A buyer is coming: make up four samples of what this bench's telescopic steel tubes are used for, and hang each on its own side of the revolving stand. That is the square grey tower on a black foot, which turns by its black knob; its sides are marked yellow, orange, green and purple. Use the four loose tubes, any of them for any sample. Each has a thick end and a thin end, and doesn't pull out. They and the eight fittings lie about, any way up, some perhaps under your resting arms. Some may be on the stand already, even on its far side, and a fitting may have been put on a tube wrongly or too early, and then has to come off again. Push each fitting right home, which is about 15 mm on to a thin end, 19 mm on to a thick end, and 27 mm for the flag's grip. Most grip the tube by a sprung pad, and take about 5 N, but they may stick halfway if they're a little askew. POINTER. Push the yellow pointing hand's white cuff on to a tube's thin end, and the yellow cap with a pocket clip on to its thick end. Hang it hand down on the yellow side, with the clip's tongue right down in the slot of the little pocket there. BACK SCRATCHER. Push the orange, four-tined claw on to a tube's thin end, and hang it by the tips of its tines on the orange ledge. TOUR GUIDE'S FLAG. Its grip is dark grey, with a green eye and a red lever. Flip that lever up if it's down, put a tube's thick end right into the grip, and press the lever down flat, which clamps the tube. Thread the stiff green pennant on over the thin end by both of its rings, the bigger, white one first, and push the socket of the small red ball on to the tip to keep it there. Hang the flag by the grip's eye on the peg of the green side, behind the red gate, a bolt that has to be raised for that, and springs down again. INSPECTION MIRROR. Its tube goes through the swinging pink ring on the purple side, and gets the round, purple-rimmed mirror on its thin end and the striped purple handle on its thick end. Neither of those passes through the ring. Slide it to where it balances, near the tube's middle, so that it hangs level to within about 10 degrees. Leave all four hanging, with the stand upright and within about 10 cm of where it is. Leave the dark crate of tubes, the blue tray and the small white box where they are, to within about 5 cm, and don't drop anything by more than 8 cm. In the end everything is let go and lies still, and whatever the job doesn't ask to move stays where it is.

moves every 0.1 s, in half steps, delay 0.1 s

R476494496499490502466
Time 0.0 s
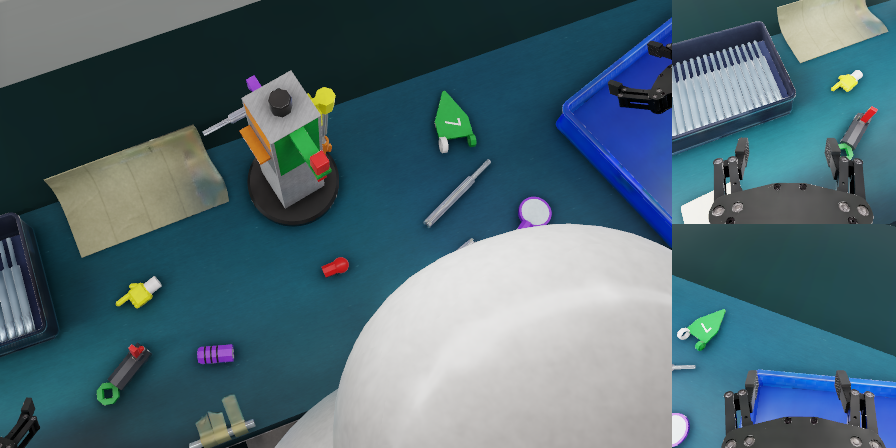C575 R594721361444557560572498569070e617708248 L402724258501559581600502497070e468700166

R451488492499478502466
R418480488501466503477e544474523
R397476486500458504494e554466536
R392482482499452502500
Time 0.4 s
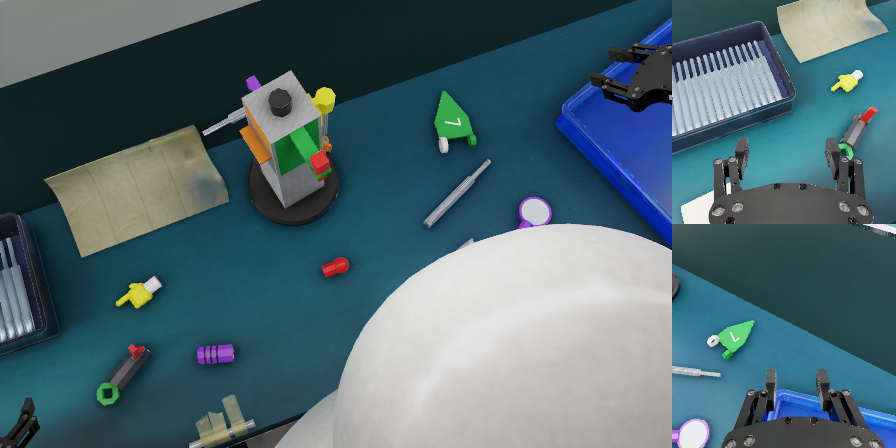C575 R581718359432555549559500581036e621706252 L402724258501559581600502497070e468700166

R389476485500450504500
R384472485499452506500
R384470485500452504500e531458590
R384470485502450505500e528450597
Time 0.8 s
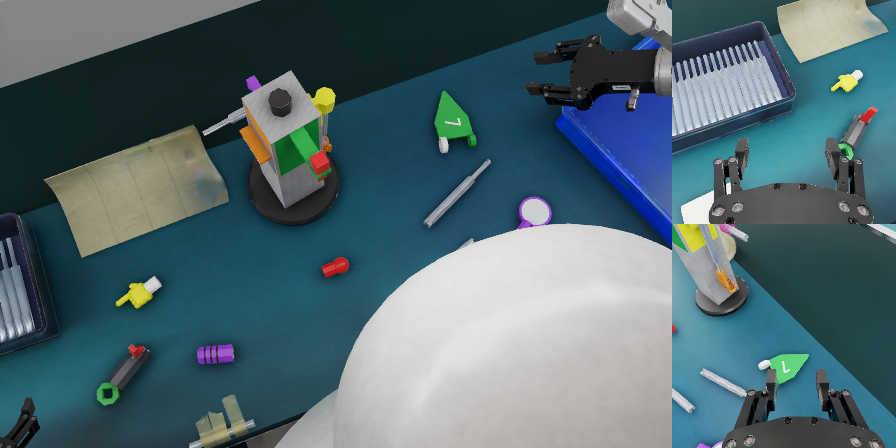C575 R558713354417551522527503596036e626701266 L402724258501559581600502497070e468700166

R393476486502452501500
R388472487500452504500
R386464488501452507500
R385464489504452506500e467438621
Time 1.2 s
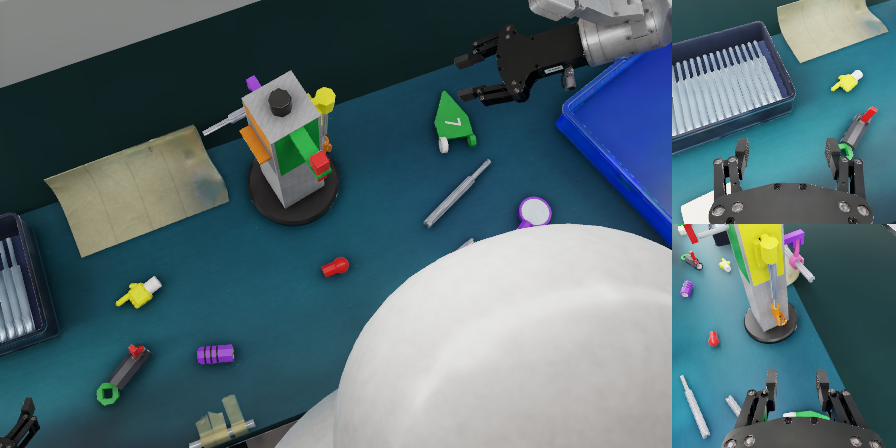C575 R534708350413548491491504600036e625694287 L402724258501559581600502497070e468700166

R389466489505452504500e459420624
R402472495503458503500
R410472496503462503500
R430478496504470502500e445422577
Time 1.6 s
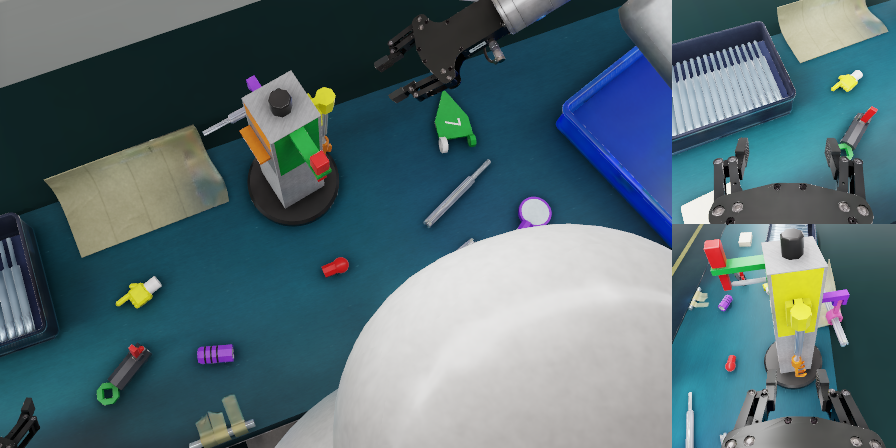C575 R512703346418544462459502591036e616681308 L402724258501559581600502497070e468700166

R452482501504478500500e456428557
R477492503503490499500
R492496503
hold
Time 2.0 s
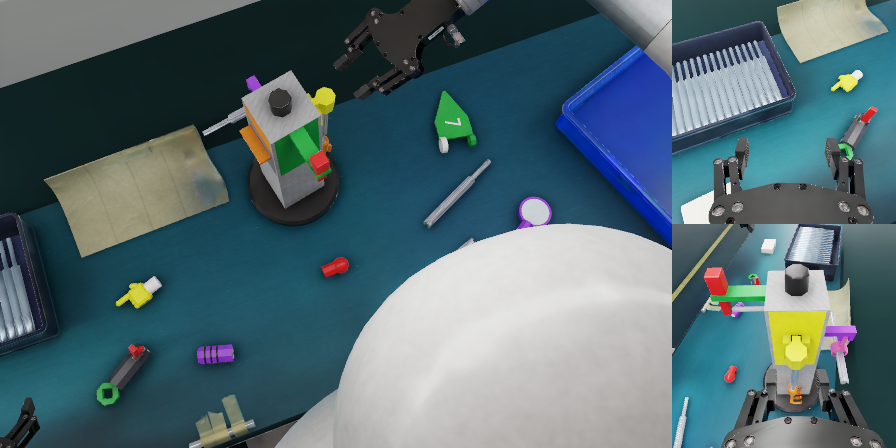C575 R504700346424544453448500585036e608670318 L402724258501559581600502497070e468700166

hold
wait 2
R482514490498504499500
R466524479496506500500
R463528469
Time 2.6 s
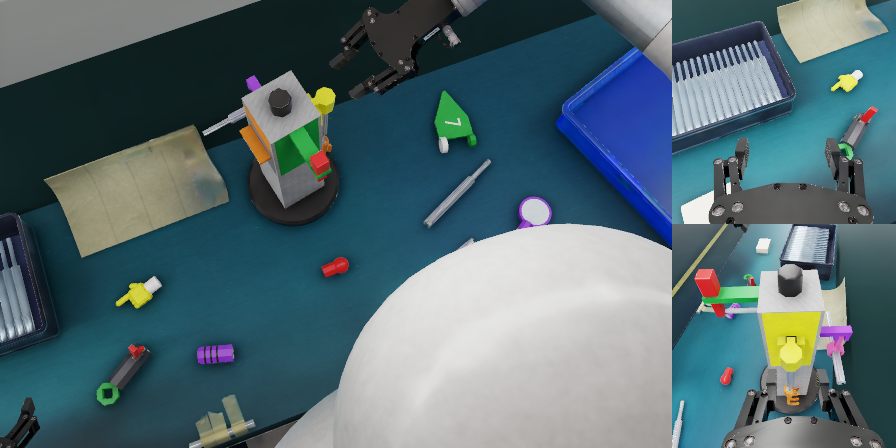C575 R501701345422544455450501587036e608671318 L402724258501559581600502497070e468700166

R466524472
R480514485e498494504
R494506493e503490503
hold
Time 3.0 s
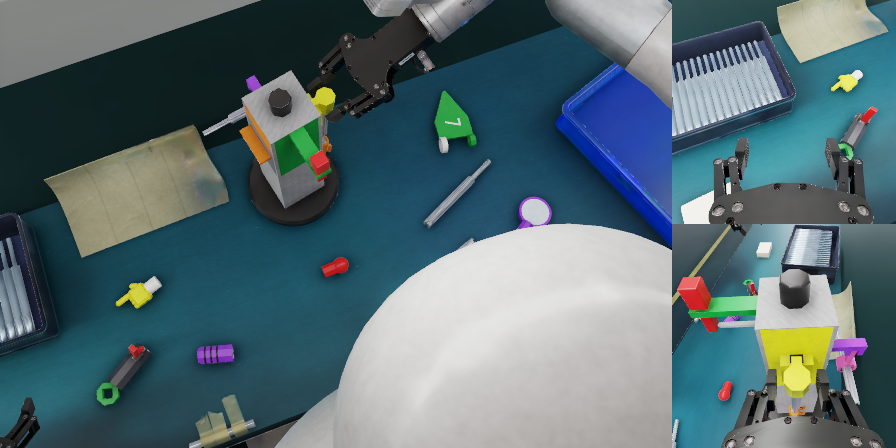C575 R496705341422543454450502586036e606672318 L402724258501559581600502497070e468700166

hold
hold
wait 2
R500500500500502500464
R500500500500502500464
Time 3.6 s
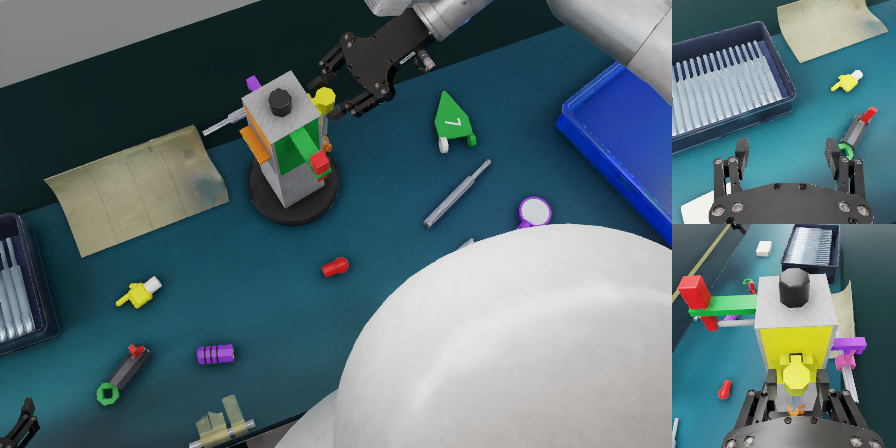C575 R496705341422543454450502587029e606672319 L402724258501559581600502497070e468700166

R501500498500500500477
R501500498500500500479
R501500498500500500479
R501500498500500500479
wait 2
R500500500508496492490
R499498502515494485490
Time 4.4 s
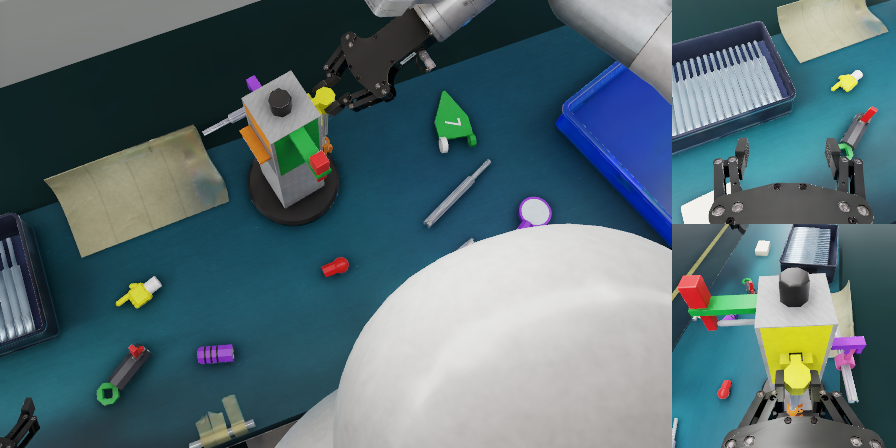C575 R496705341423544455450502587021e607671319 L402724258501559581600502497070e468700166

R499486502512496488490
R498476499504498495490
R498472499e503470508
R500470500e505468509
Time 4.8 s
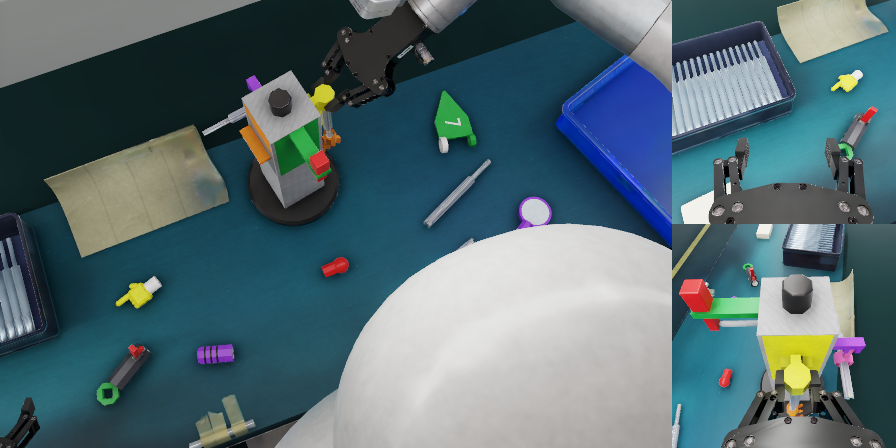C575 R496702341427551456448500586021e606668320 L402724258501559581600502497070e468700166

R499470502
R499470502
R500470500
R500468500
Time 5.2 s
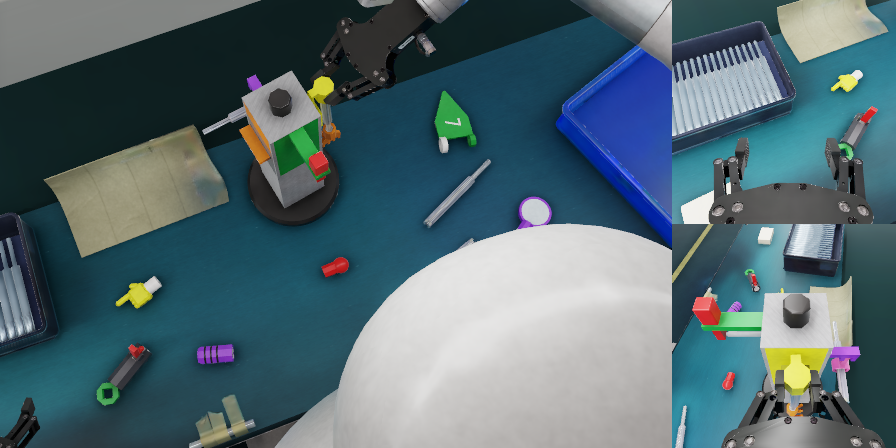C575 R496696341427552455448500585021e607663321 L402724258501559581600502497070e468700166

R507474505e507472503
R515480511e510470502
R523488518
R521488518
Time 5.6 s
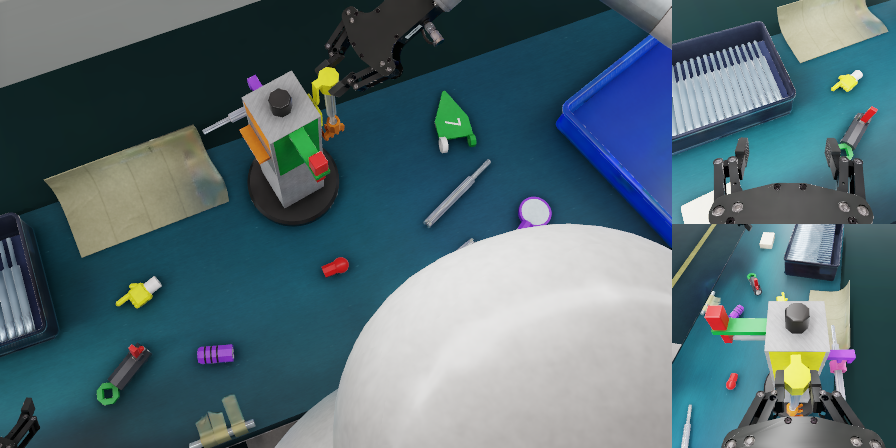C575 R499692342427552455448500585021e608659322 L402724258501559581600502497070e468700166

R512492512
R504494506
hold
hold
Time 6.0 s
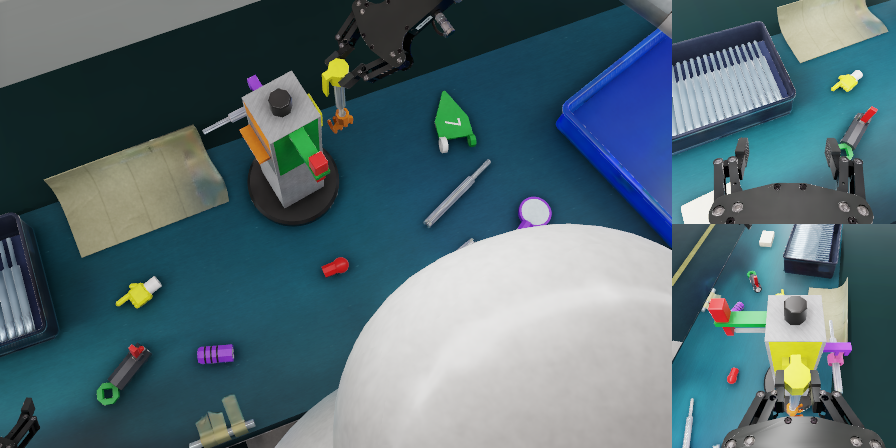C575 R500692344427552455448500585021e609659321 L402724258501559581600502497070e469700166

R505508498492506499490 L525502507505512509462
R514520493484514497490 L552504516512524518462
R523536488472522494490 L586508524518538525474e536472472
R527544483464526493490 L603510529523546532493e531462463
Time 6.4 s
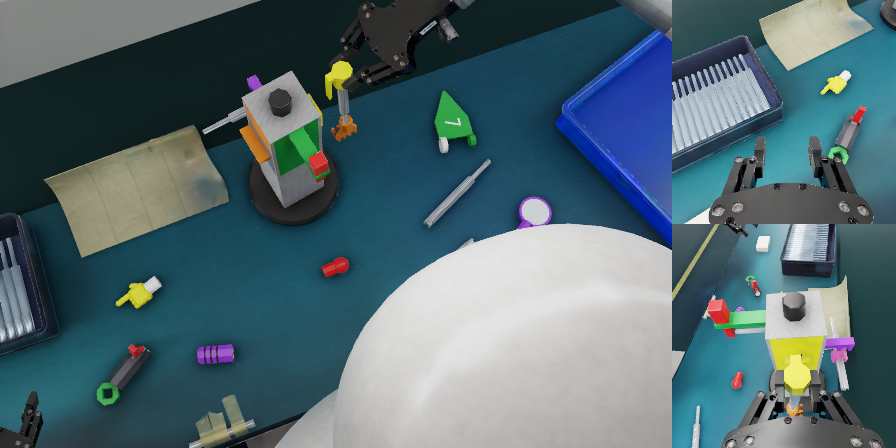C575 R502694343424549457454508589021e612660320 L409723261506554584598513485036e472699165

R529546484464526493490 L608516527522550536500
R527544483466524494490 L605516530522550536500
R525542482468524493490 L599510534522552534500e480482485
R525542482468524493490 L595510537524552534500e460480483
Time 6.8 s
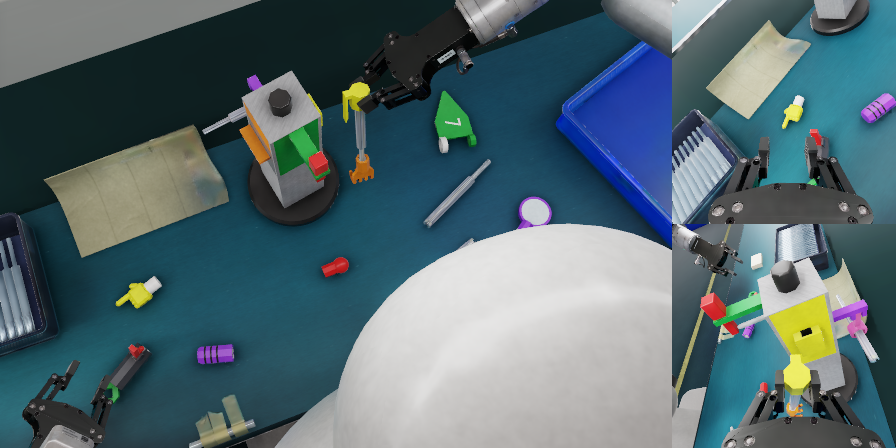C575 R507702340418541460472533590021e619664314 L430725268524543587579543457033e476695162

R524538484468522493490 L593516532521554537500
R522540484470522494490 L591512533522554536500
R521538483472522494490 L584506538524552536500e451516518
R523538482470520494490 L581508539523552538500e444518524
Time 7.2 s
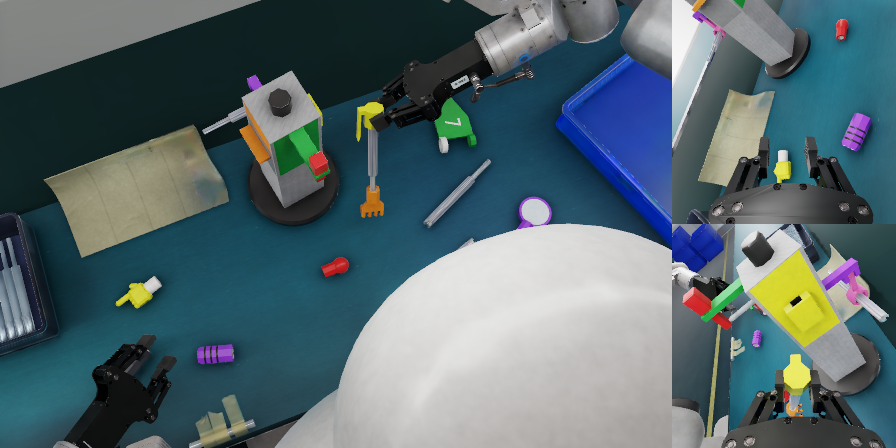C575 R511709337414537466489553584021e625666309 L449728275546539580543569442033e468696162

R521536483470520494490 L583508536523554538500
R520538485472520494490 L580504541525554539500
R521538483472520494490 L579502543525552539500
R521538481470520494490 L579500543525552539500e448530556
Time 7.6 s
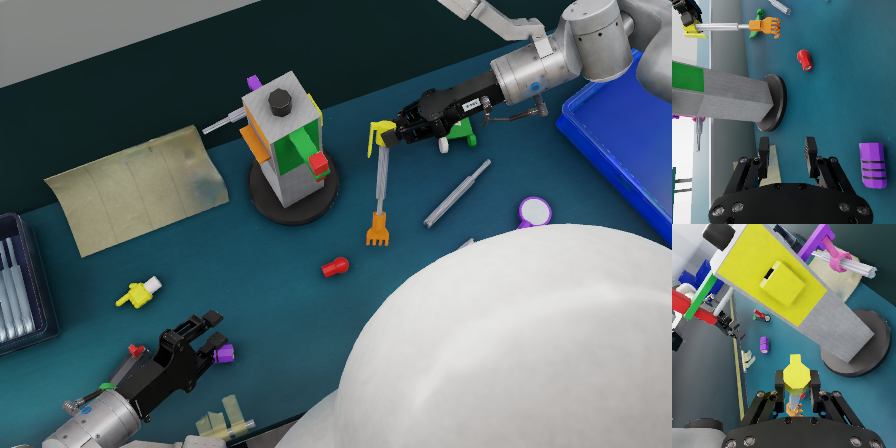C575 R515716335410533472503570571021e630667304 L466731282563543565498584446033e459701170

R519540480470520494490 L579502543524554541500e439524561
R519540480472520494490 L580504537523554543500
R520540478472520494490 L578502540526552542500
R520540478470520494490 L579500543524552541500e446520590
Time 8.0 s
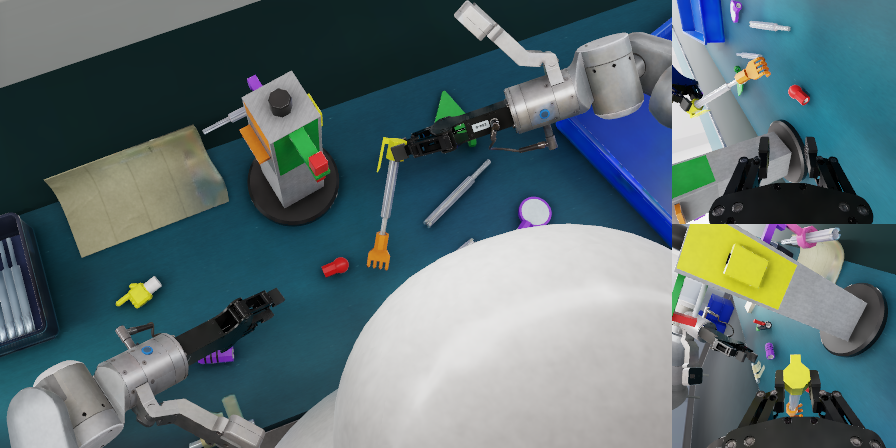C575 R519723332407531479516583554021e634667300 L482733289569555546454583468033e450707183

R518542477470520494490 L579500543523552543500e429508600
R518542477470520494490 L577502538523552547500
R519542476468520493490 L581502539523550547500
R519542476468522493490 L583500540524550545500e460494637
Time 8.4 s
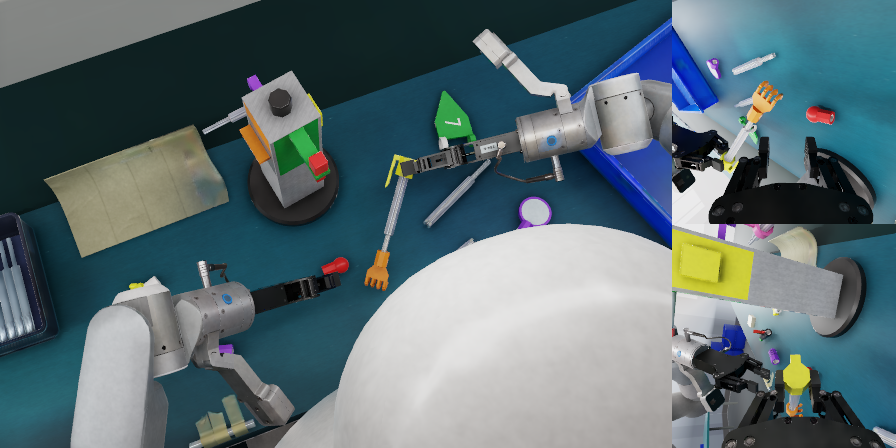C575 R523732329406532488527592528021e637667296 L501736297561574530422562507033e440710207

R518540477470520494490 L577502538523546543500e471486638
R517540477472518494490 L569504536520540544500
R512530481480514496490 L555500528516530533500
R509522484485510495490 L544496523513522521500
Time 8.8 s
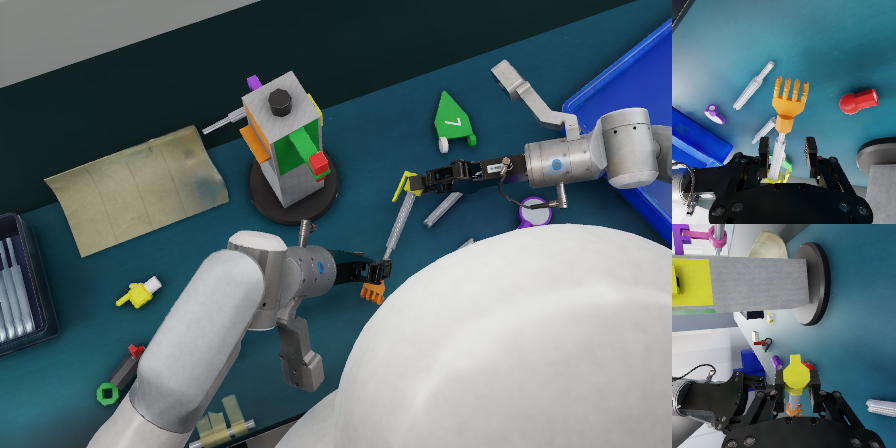C575 R525738326406533495533594508021e639667293 L513738303547585525414537535033e437708228

R506512492492506499490 L521500511506512511500e491480546
R502504494e503506493 L507498505e483482525
R500502496 L493500506
hold
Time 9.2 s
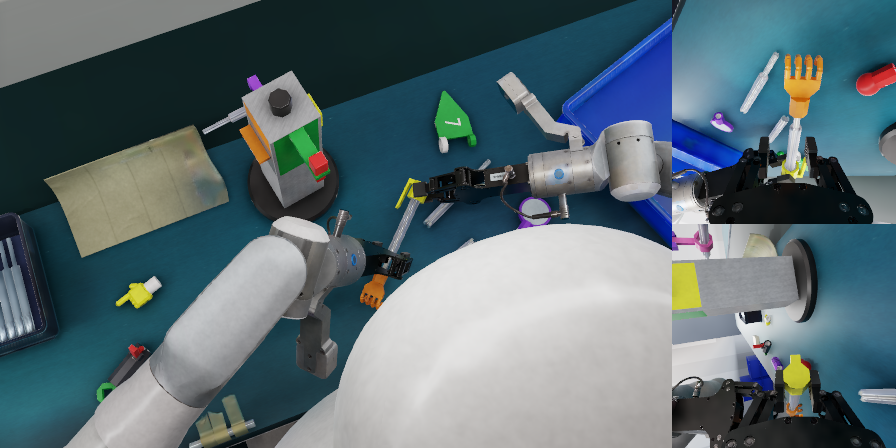C575 R527740325406534497534594502021e640667292 L517737305543587525415530543033e437706237

R497500497
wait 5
L502516510500502500500
L505532519500506500500
L512536514e494492513
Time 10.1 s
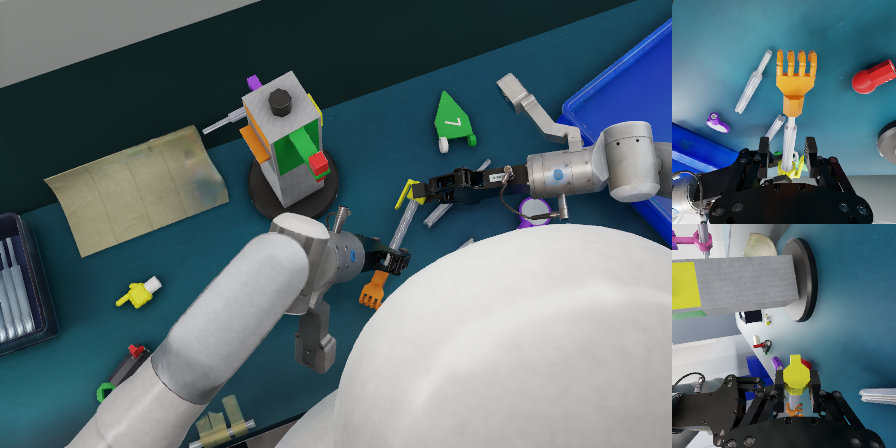C575 R526740324406534497534594502021e640668292 L517739306543587525415529544033e437706238

L511532509e492490514
L507518505
L502506501
hold
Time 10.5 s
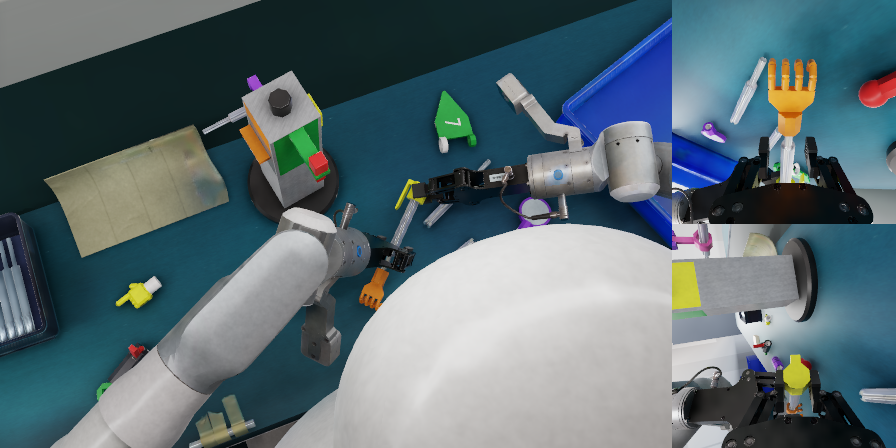C575 R526740324406534497534594502021e640668292 L519745308543587524416530545033e437705240

hold
L500500500500500500468
L500500500500500500468
L500500500500500500480e483484510
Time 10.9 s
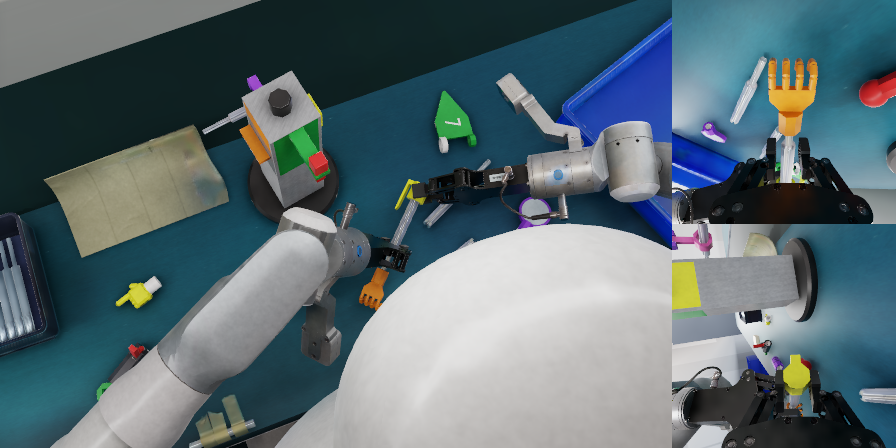C575 R526740324406534497534594502021e640668292 L519745308543587524416530545016e436705240

L500500500500500500490e483484510
L498498499502502501490
L500498500500500500490
hold
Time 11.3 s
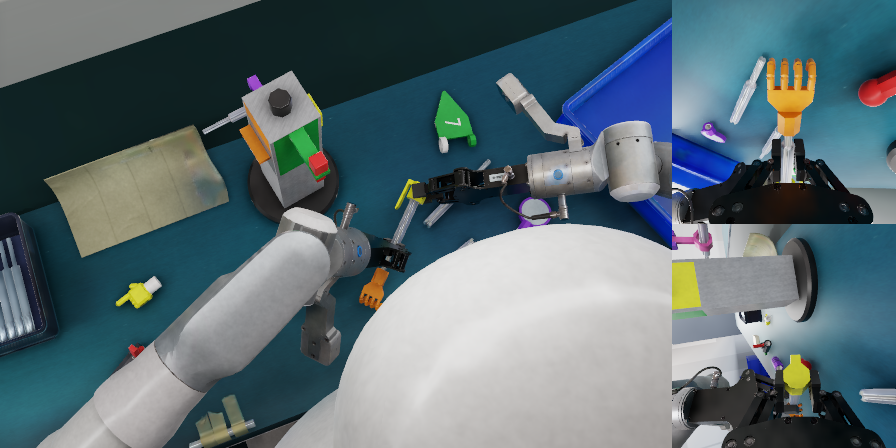C575 R526740324406534496534594502021e640668292 L519745308543587524416529545012e435703241

hold
hold
R504500506 L498500495
R506500511 L494502489
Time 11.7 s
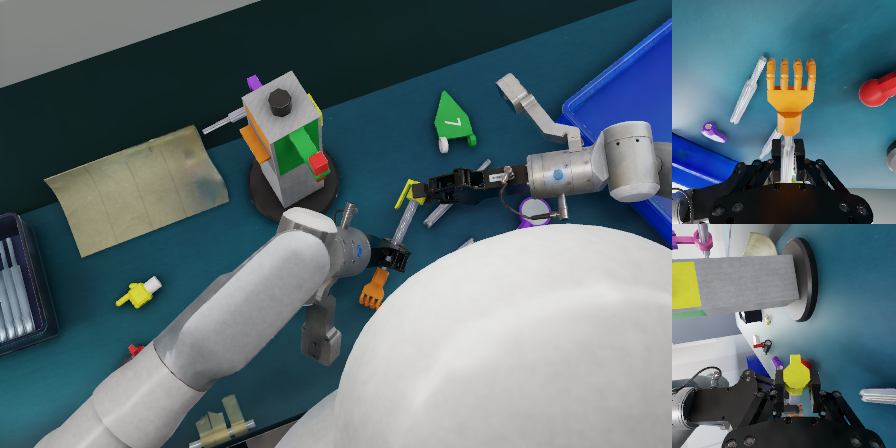C575 R526740324406533496533594502021e639668292 L519744308543587524416530545012e434702241

R507500518 L492504483e470476500
R510498522 L493504482e463470506
R508496523 L489504484
R508496521 L491504485
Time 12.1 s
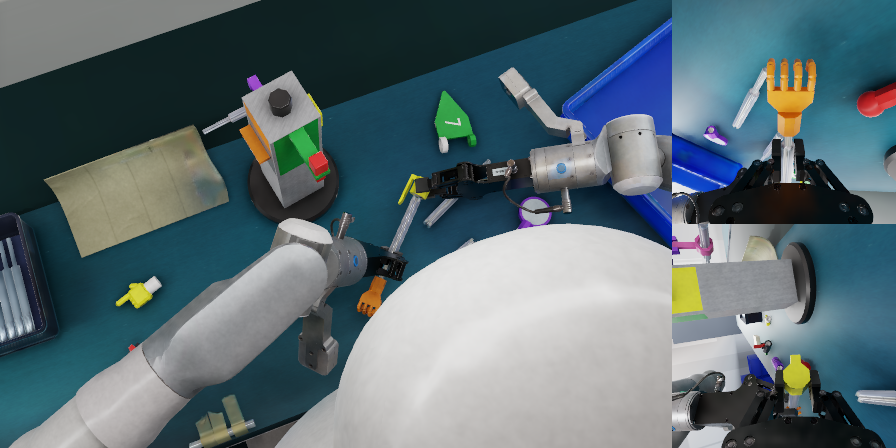C575 R528740326406534496534594502021e639668292 L518745305543587524416530545011e430700241

R505498513 L495502491e481482503
R501498507 L498502495e484482506
R500498504
R500498504
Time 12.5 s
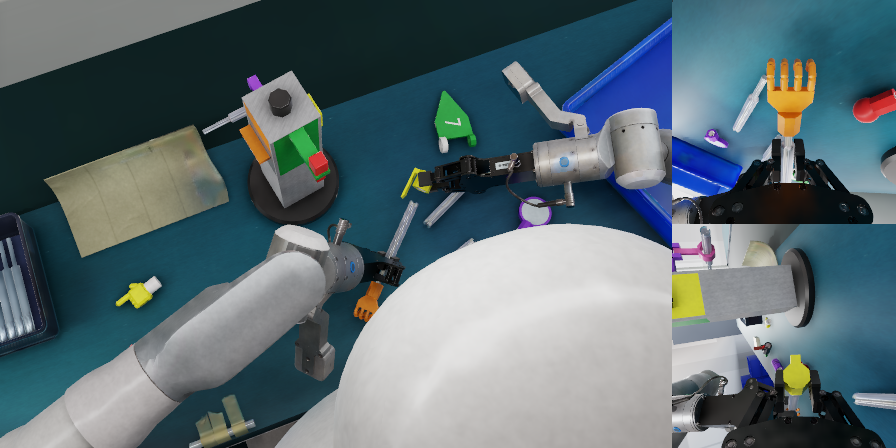C575 R528740328406534496534594502021e639667293 L517745304543587524416529545011e427697241

hold
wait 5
L491496496492492492490
L480494491483482484490
L464490489473472477490
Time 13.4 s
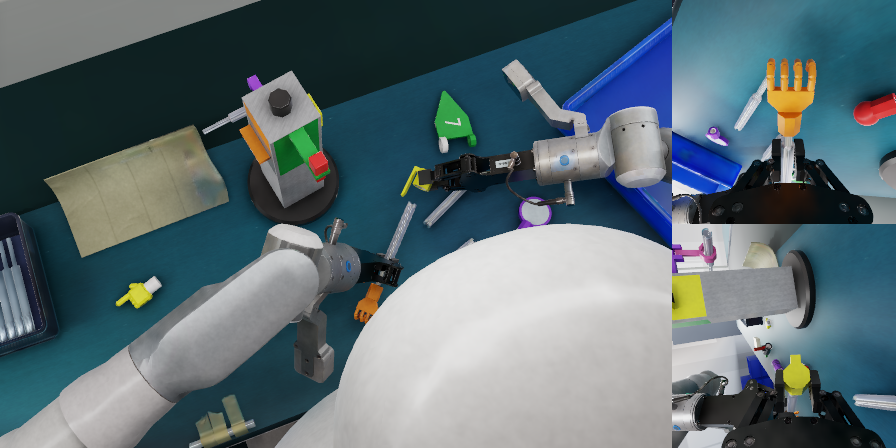C575 R528739329406534496534594502021e639667293 L516744303546586522415535540011e425696240

L454488485464464472490e457470459
L446488490463460471490e454466456
L441486494463460471490
L446484499461460468490
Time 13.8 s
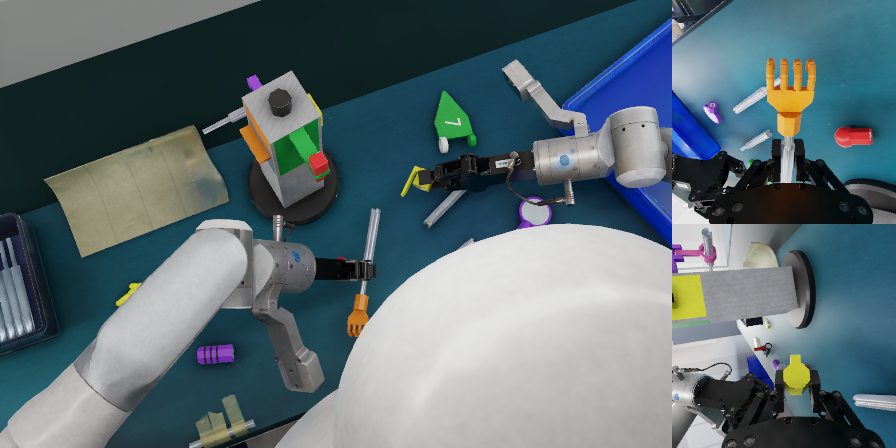C575 R528739329406534496534594502021e639667293 L509741299560579513420560507011e418691232

L448486499459460469490
L448484504459460469490
L447484506459460469490
L449484508459462469490
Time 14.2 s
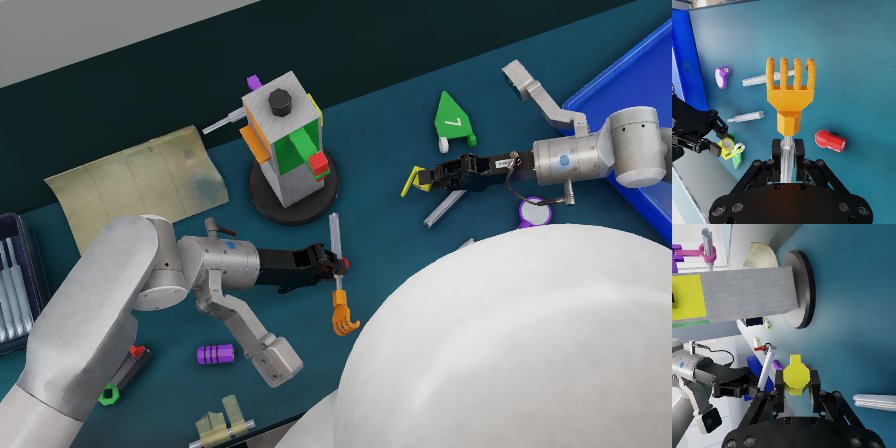C575 R528739329406534496534594502021e639667293 L500736299575565511441573466011e413686224

L451486512459462469490
L453486519459462469490e496496474
L454486521459462469490e499502478
L457484529460462467490
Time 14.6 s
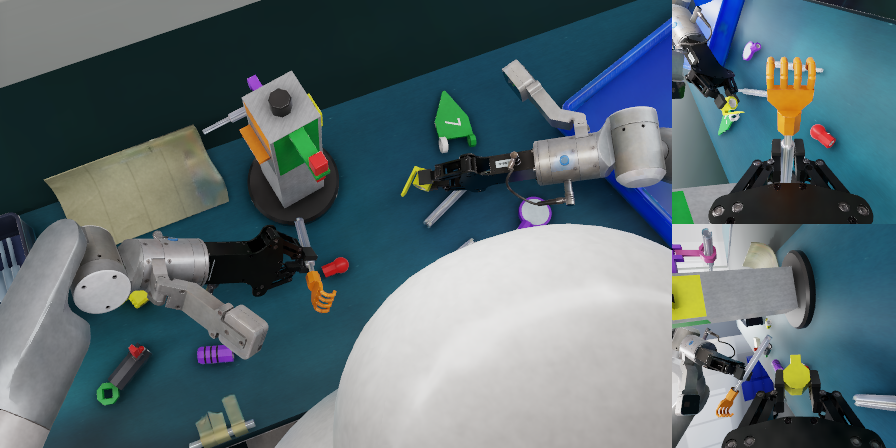C575 R528739329406534496534594502021e639667293 L491730302586549515473568432011e411684219

L457486534460462467490
L458486541459462469490
L459486543457462468490
L463484551460462467490
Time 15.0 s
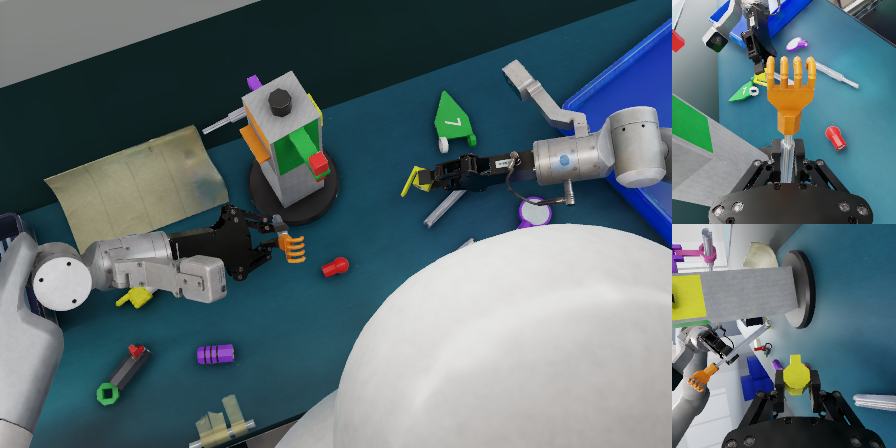C575 R528739329406534496534594502021e639667293 L483726310590533528511545412011e410684217

L463488556460462467490
L468490558464466472490e514522504
L472490560467470475490e515524506
L480490546476476479490
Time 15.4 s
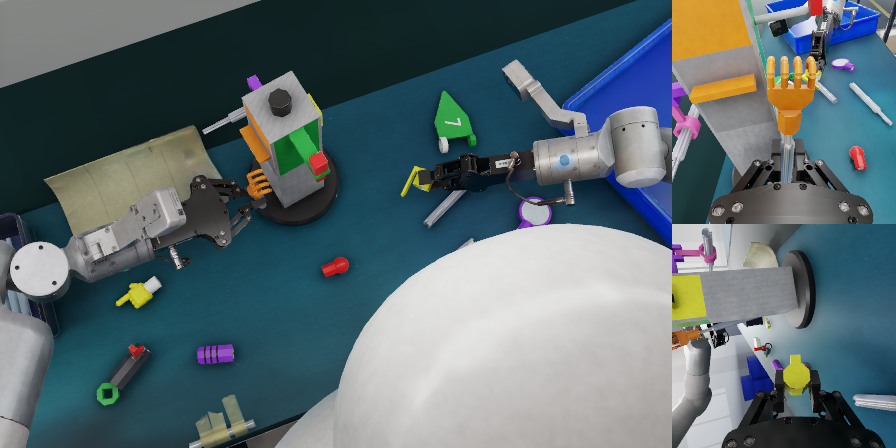C575 R528739329406534496534594502021e639667293 L476723322587523543541513410011e412685217

L486496533485482485490
L493500517491492492490
L498502506
hold
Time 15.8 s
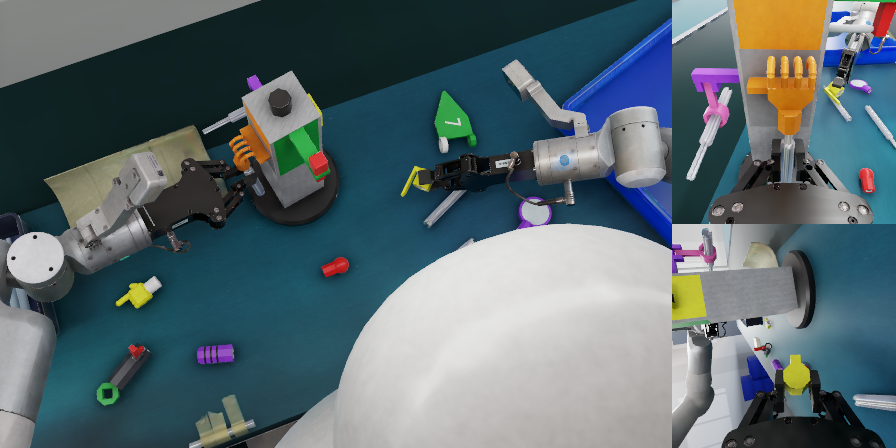C575 R528739329406534496534594502021e639667293 L474722327584520550551500414011e413688218

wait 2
L502504505
L502510510499500502490
L504512511498500504490
L506512511498500506490
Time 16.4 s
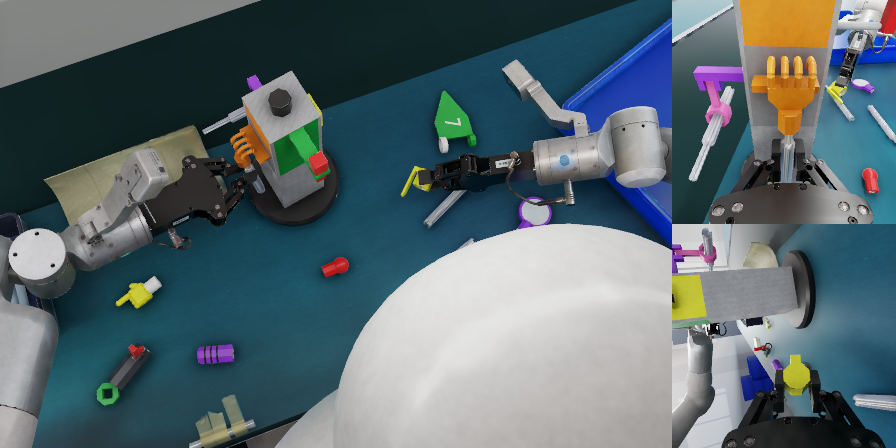C575 R528739329406534496534594502021e639667293 L474723329584521550551500414011e414688219

L504508506
hold
hold
hold
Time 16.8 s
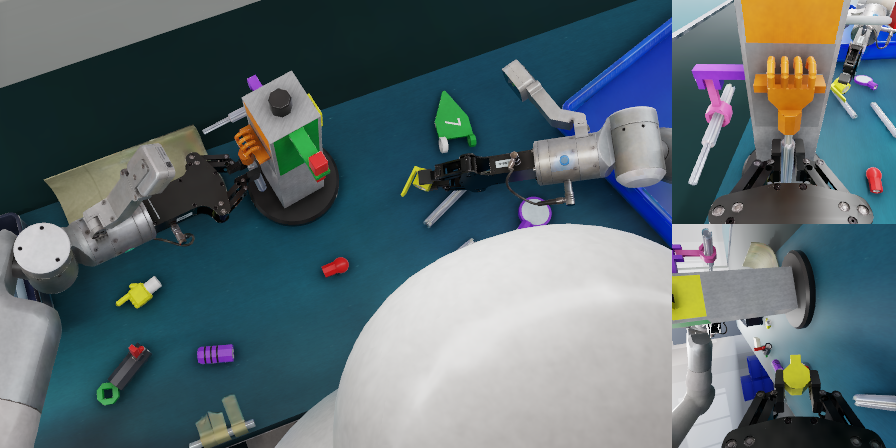C575 R528739329406534496534594502021e639667293 L475724330584523550551500414011e414688221

L500506500
L500508500
L502508501500502500490
L502508501
L502506501
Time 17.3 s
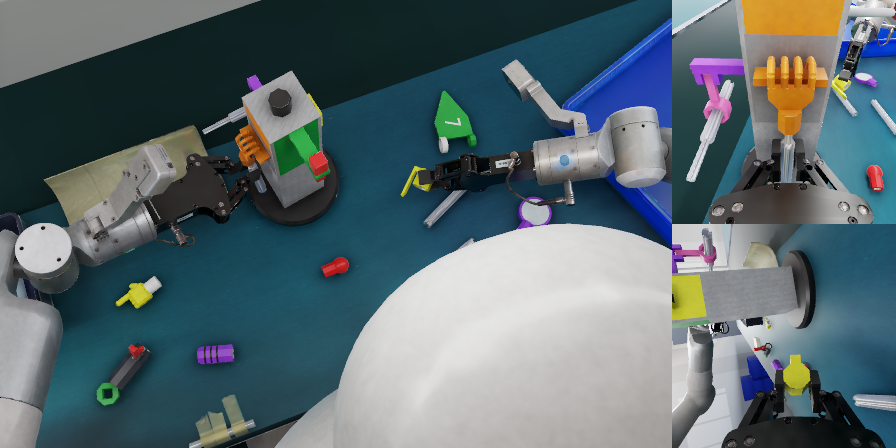C575 R528739329406534496534594502021e639667293 L475725330584523549551500414011e414689221

hold
hold
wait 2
L501500498500500500519
L500500500500500500519
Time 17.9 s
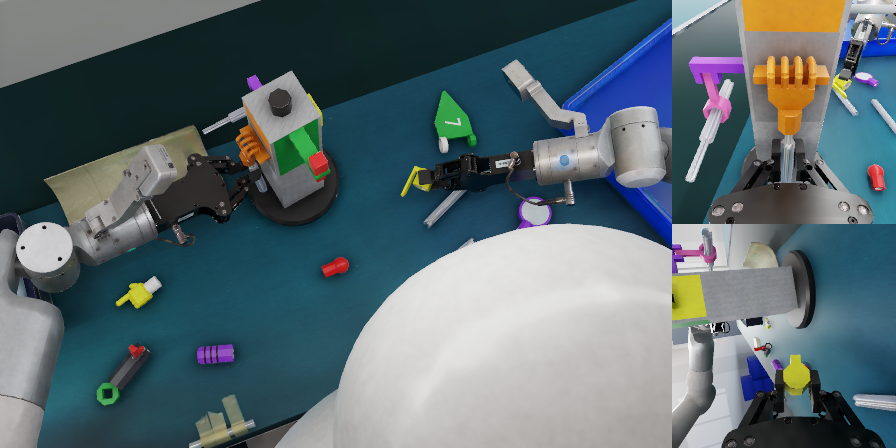C575 R528739329406534496534594502021e639667293 L475725330584523549550500414012e414689221

L500500500500500500515
hold
hold
hold
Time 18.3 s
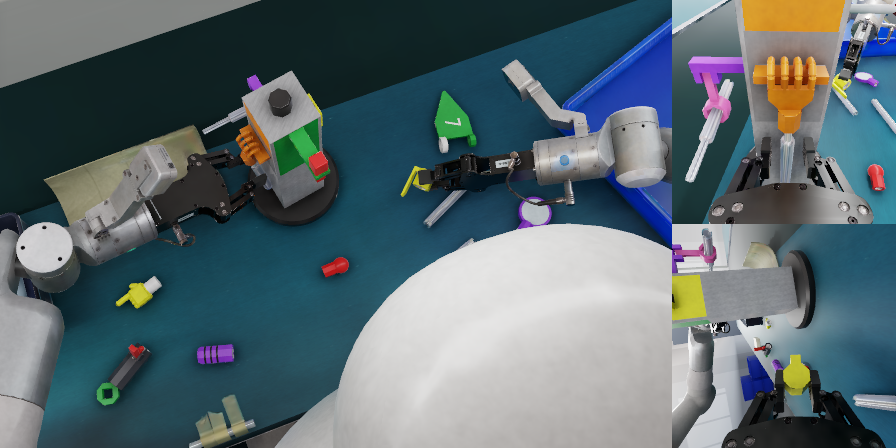C575 R528739329406534496534594502021e639667293 L475725330584523549550500414029e414689221

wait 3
L480494487
L456488475
L459492465498500504500
L474496458498500506500
L514504443494500515500
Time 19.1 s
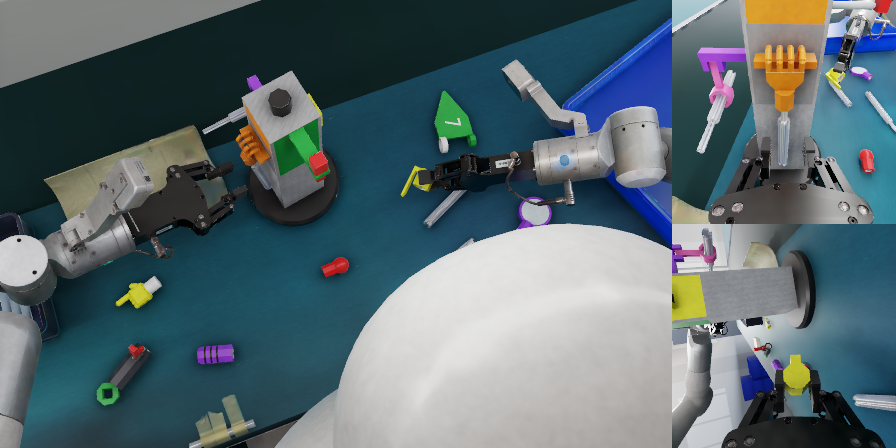C575 R528739329406534496534594502021e639667293 L469724325584524549550500413029e412685216

L541514431490498522500
L577522422485500529500
L596532424481498533500e497484462
L615528441481498533500e510518491
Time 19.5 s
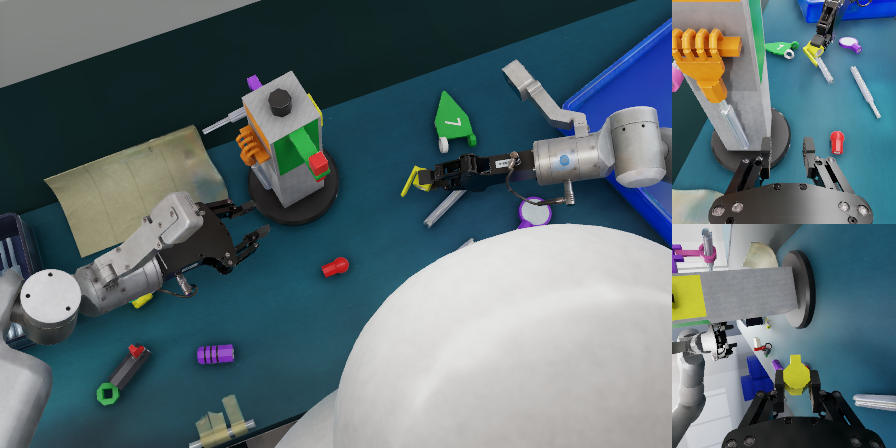C575 R528739329406534496534594502021e639667293 L478728312576544548552503415029e409679208

L620530458480498531500
L628528475482498527500
L629524488483496525500
L632524492483494523500
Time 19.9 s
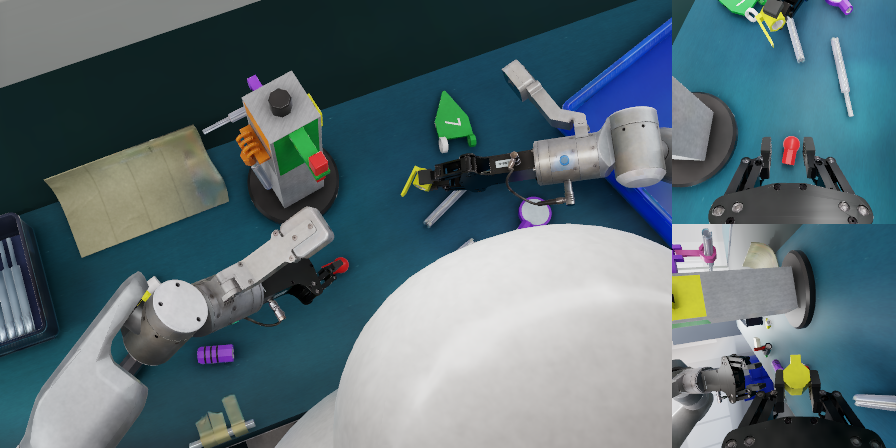C575 R528739329406534496534594502021e639667293 L500737304560568542555502417029e415688214

L635524495484494521500
L628524492483496519500
L615524491482494516500
L578526497488496519500e542476629
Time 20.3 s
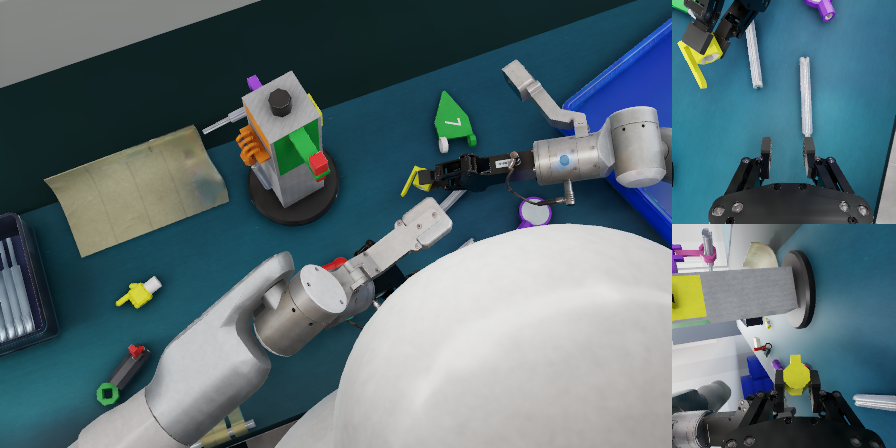C575 R528739329406534496534594502021e639667293 L525743302548581535560499420029e431703233

L563524497489496519500e549482604
L537512501496500514500e536490559
L515500505
L499500502
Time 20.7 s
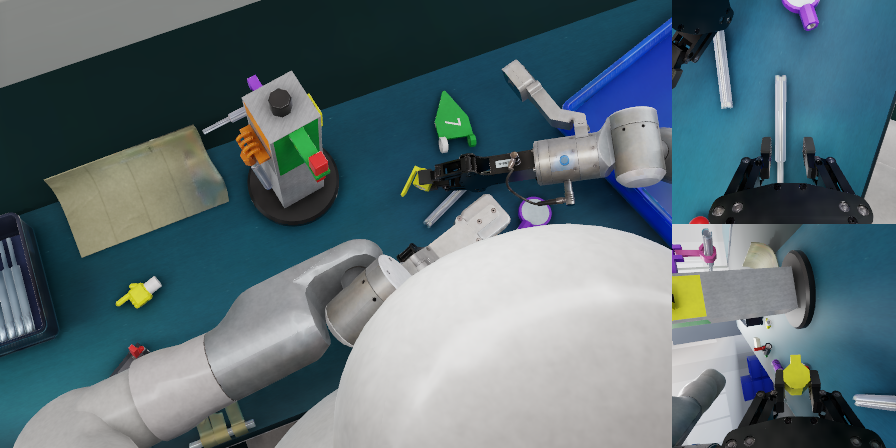C575 R528739329406534496534594502021e639667293 L535747302539587531562500421029e438701250

hold
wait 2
L508520512
L516542524
L518552525
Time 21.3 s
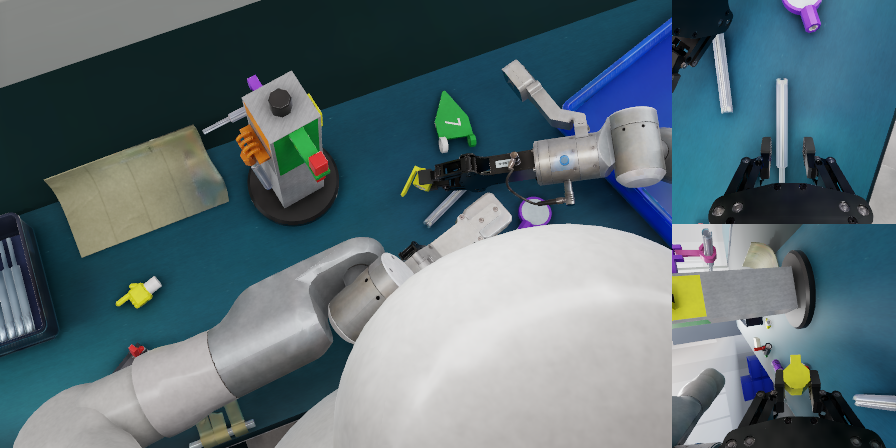C575 R528739329406534496534594502021e639667293 L536749303539587531562500421029e439700251

L519548521e508478538
L510528511e501480529
L499508508
hold
